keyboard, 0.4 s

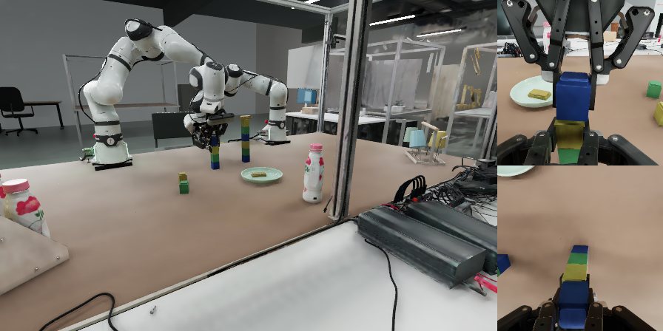R -168 249 1206, -8 95 29, -85 9 -52, 32. L -167 289 1215, 50 30 -81, -85 0 -52, 32. Camera 386, 0 29 96, 100 0 0

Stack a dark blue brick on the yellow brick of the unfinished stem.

R> f3 w1 x32 L> x32
